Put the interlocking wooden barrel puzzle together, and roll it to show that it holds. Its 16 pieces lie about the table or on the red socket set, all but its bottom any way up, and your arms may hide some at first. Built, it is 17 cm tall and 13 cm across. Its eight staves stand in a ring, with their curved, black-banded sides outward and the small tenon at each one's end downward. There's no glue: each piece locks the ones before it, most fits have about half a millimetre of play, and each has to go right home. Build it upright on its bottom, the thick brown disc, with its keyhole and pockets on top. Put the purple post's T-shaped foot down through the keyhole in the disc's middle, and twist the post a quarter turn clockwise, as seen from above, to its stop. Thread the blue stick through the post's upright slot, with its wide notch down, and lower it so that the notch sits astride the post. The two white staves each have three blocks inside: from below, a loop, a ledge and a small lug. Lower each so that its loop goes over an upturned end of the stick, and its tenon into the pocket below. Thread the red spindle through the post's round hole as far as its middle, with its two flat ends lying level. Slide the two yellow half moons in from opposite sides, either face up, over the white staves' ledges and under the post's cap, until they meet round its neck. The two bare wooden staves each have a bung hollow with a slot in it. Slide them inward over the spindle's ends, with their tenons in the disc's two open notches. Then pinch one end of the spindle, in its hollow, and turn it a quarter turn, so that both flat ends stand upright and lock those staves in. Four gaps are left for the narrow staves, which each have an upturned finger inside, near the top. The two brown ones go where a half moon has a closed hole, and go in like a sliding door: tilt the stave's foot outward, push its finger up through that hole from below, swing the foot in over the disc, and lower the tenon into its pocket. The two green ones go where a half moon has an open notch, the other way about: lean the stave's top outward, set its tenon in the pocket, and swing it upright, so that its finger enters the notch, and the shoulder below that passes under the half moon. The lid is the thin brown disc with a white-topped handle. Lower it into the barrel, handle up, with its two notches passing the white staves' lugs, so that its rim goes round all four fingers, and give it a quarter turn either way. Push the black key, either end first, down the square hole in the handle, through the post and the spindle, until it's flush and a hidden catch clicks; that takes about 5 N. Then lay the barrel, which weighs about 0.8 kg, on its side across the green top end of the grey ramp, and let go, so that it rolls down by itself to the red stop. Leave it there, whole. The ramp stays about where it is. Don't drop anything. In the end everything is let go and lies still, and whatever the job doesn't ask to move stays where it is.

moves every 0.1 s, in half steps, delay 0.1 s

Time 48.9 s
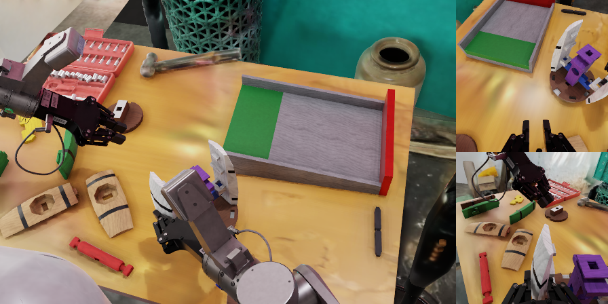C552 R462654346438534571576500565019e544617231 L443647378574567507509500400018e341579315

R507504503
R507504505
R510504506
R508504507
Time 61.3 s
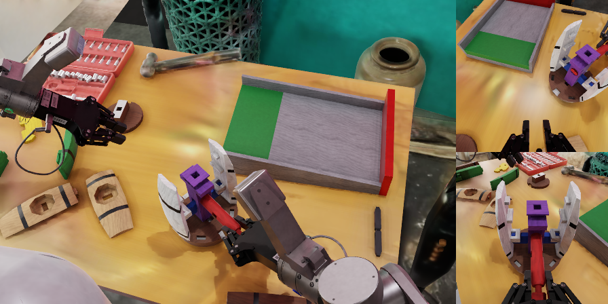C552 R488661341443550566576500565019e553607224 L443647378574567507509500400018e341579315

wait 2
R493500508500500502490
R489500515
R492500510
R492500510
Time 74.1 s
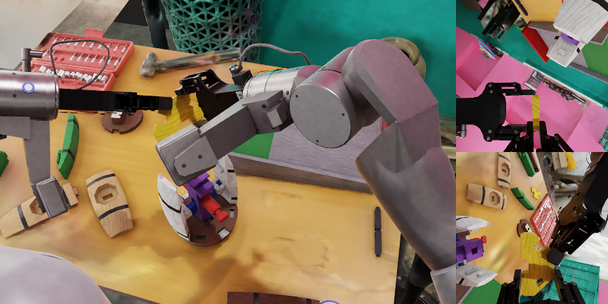C552 R476615362435556552467418548050e559603262 L471612361585543529449558563008e338574314

L483494514
L467488526
L458482534
L448478542
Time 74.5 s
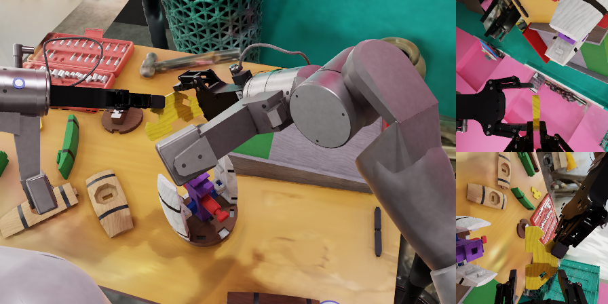C552 R476615362435556552467418548057e559603262 L467611362586543528450559563008e336572312

L441476546
L454512541487496487493
L471550533469494472493
L483606524450492460493
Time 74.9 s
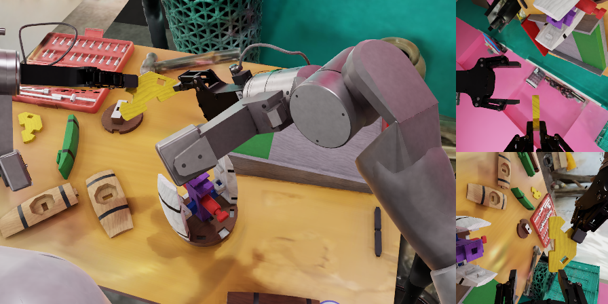C552 R476615362435556552467418548057e559603262 L459610369589538525455567559008e334572309

L494632520440492452493
L495650515434492451493
L497650515434494451493e581618515
L502624508451494464493e577602505
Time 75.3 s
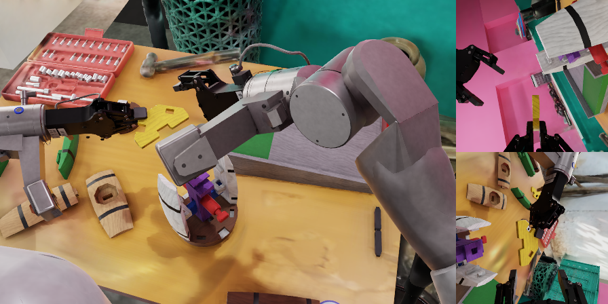C552 R476615362435556552467418548057e559603262 L458636372598508516490598516008e344588312

L505594503466492475493
L510548492483496487493
L516528480
L513508485
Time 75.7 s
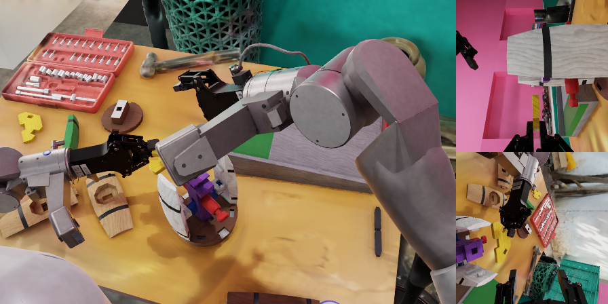C552 R476615362435556552467418548057e559603262 L460648371598500519500600500008e353600313

L511504487
L505504493
hold
hold
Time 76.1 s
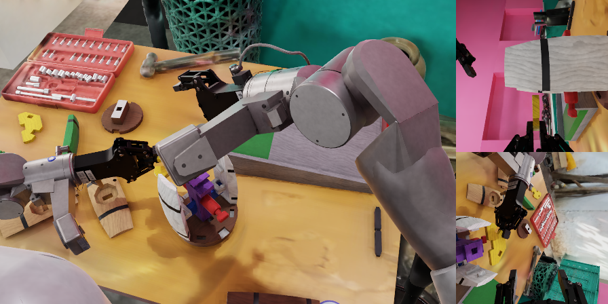C552 R476615362435556552467418548057e559603262 L462648369598499518501600500008e353600312

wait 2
L502502498
L507502492500500502493
L508500490
L506500490500500502493
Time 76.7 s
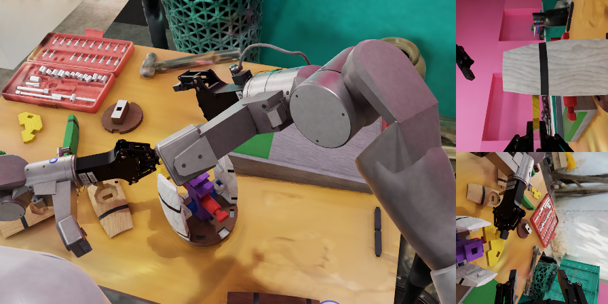C552 R476615362435556552467418548057e559603262 L463648368598500518500600501008e353600312

L505504493503500503493
L505502493
L503502495
L505502493
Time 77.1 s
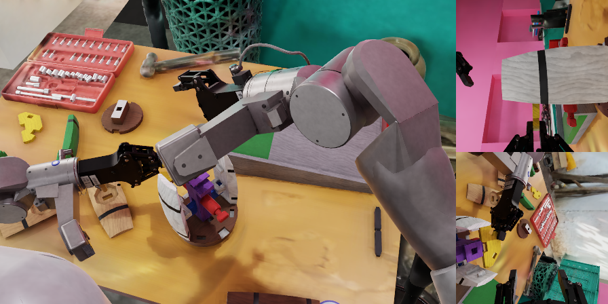C552 R476615362435556552467418548057e559603262 L464648366598501518499600502008e353600312

L507502492
L508502490
L508502488
L508502488
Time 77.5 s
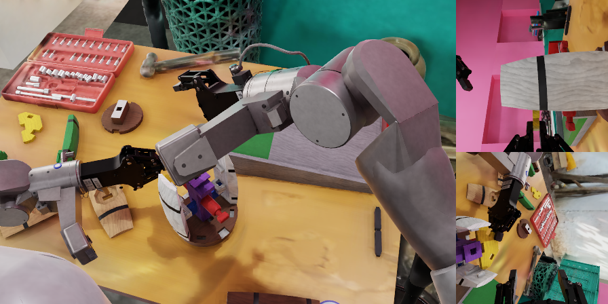C552 R476615362435556552467418548057e559603262 L466649365598501519498600502008e353601311

L508500490
L508500490
L508500490
L505500495
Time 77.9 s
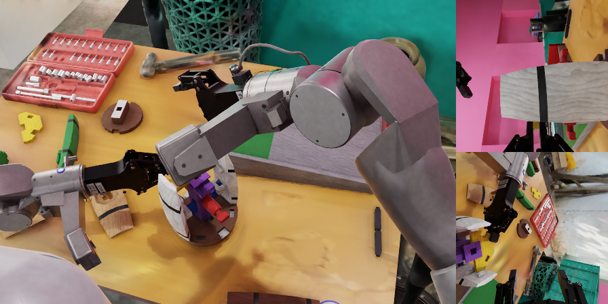C552 R476615362435556552467418548057e559603262 L467649363598501518498600502008e353601311

hold
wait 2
L500500500500500500514
L500500500500500500511
L500500500500500500508
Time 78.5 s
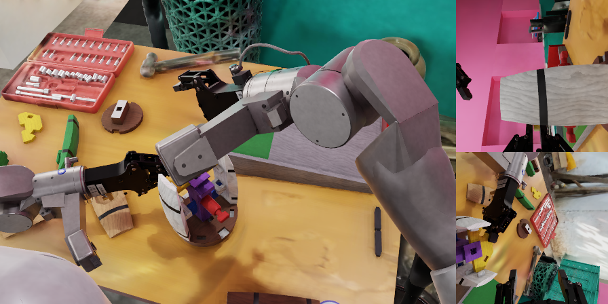C552 R476615362435556552467418548057e559603262 L468649362598501518498600502013e353601311

hold
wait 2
L489500498
L478500495
L461502492
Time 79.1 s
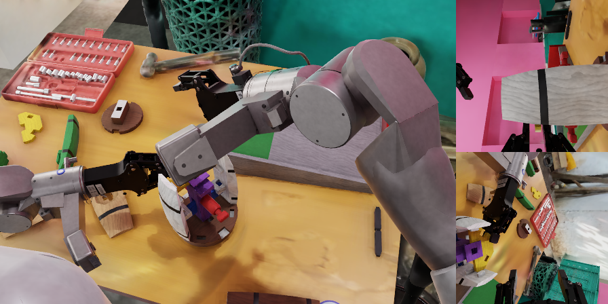C552 R476615362435556552467418548057e559603262 L467649362598501519499600502017e352601310

L453502490
L433506501498498509500
L418508510496496517500
L406516539494492536540
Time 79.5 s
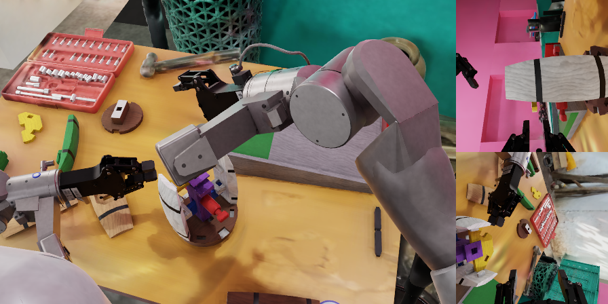C552 R476615362435556552467418548057e559603262 L453650362598508520492600500017e344594308

L404520565490490549540
L402510575491488553530
L402508577491488553512
L404508575491488551500
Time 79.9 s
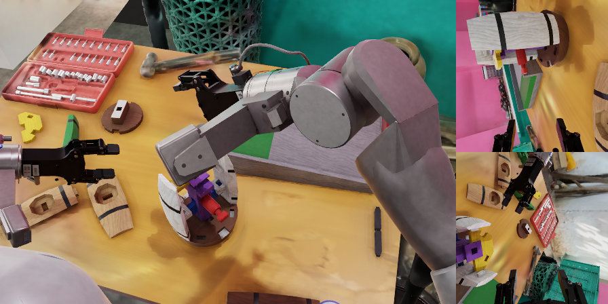C552 R476615362435556552467418548057e559603262 L433657375585547525455588488059e336583306

L404510577491488553500
L406510576491490553500
L405508581493490553500e516494525
L408508582493488551500e526502535
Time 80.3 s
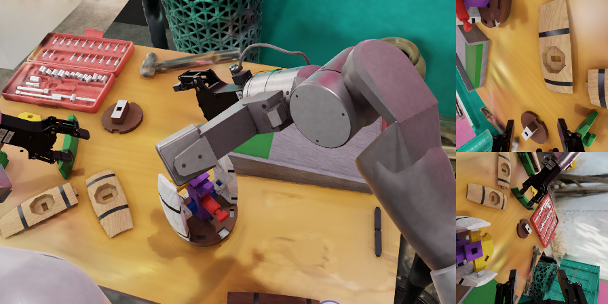C552 R476615362435556552467418548057e559603262 L414661387560576525427565478060e335577309

L411508579490488549500
L409512578489488554500
L409512578491488553500
L421510569492490547500
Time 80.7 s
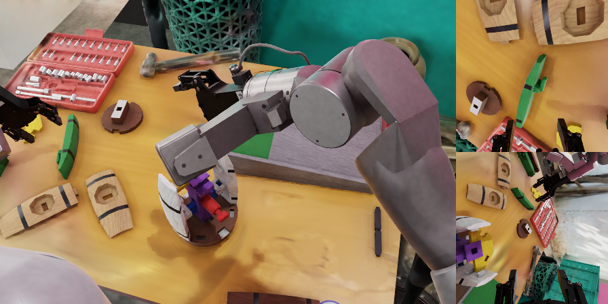C552 R476615362435556552467418548057e559603262 L393665402524595522410530467060e344577318

L426510564493490543500
L447508547494492530500
L462506533495494522500
L477502517497498513500
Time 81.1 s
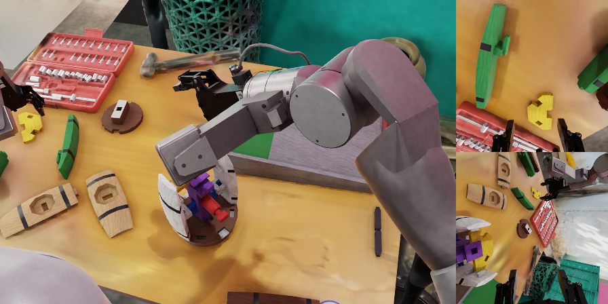C552 R476615362435556552467418548057e559603262 L380668412496599517408503461060e356577328

L495498507
hold
L498498502
hold
hold
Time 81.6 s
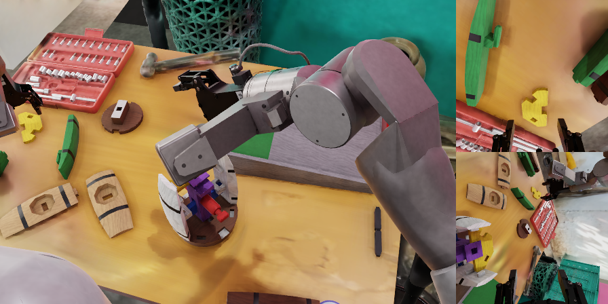C552 R476615362435556552467418548057e559603262 L379668414493598516408500460060e360578330

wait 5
L499526504
L498550509
L496548501
L496532499
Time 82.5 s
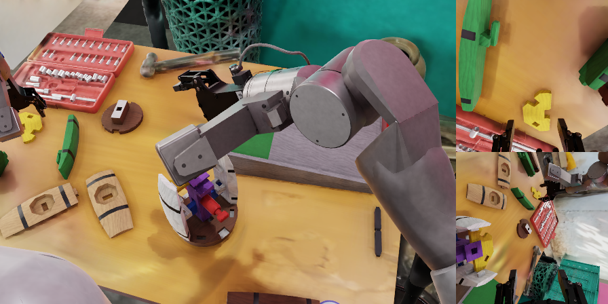C552 R476615362435556552467418548057e559603262 L378673415493598517408500461060e364579331

L496522501
L498520500
L498520500
L498520500
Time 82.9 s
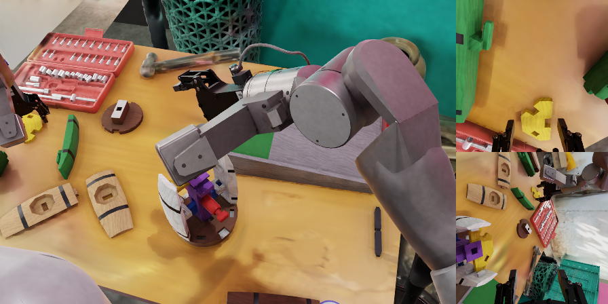C552 R476615362435556552467418548057e559603262 L378678416493598516408500460060e368581332

L498518498
L498514498
L500508498500500498460
L500504498500500498460
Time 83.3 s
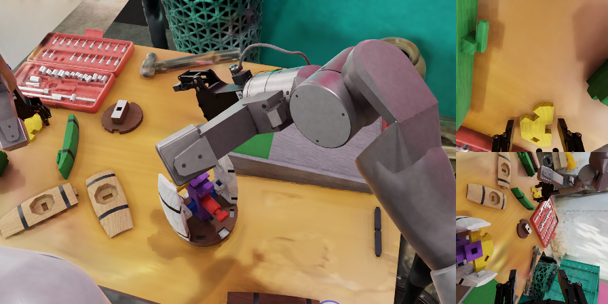C552 R476615362435556552467418548057e559603262 L378680416493598516408500460054e371583333

L497504497500500500460
L499504496500500500460
L498502498500498500460
L498502498500498500460
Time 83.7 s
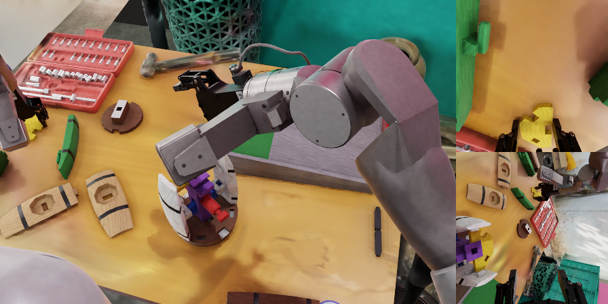C552 R476615362435556552467418548057e559603262 L378680416493598516408500461045e371583333

L500504498
hold
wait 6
R484508500509494494500 L500492498
R469514499520488487500 L500480498
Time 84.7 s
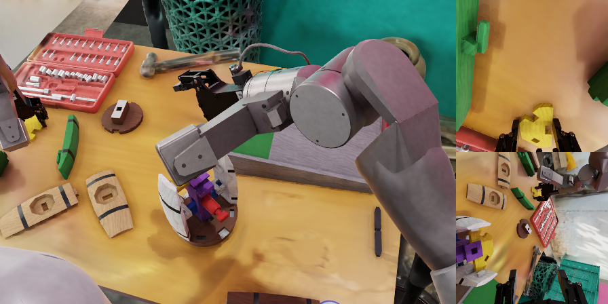C552 R476615362436556552466418546057e559604262 L378680416493598516408500460045e370582332

R441524495533478480465 L500462500
R425530492539472475465 L501450504
R415536486541470474477 L514436491509508494490
R417534488543470474495 L530428477514514491490
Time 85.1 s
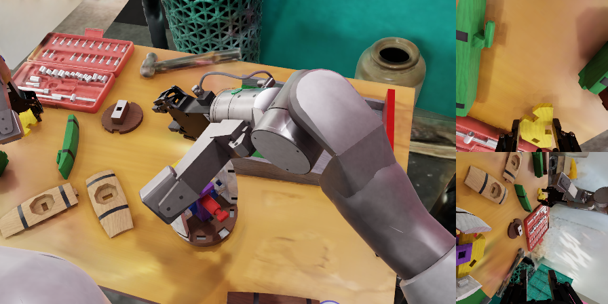C552 R465620362437552557447417518026e555606264 L378673415493598517408500461045e363579330

R417536488541470474500 L554440447525528482490
R451524490521482485500e475518510 L546466457519522485490
R452524494521482485500e475516510 L551476433521526483490
R445526500534480480500 L575462424536538476490
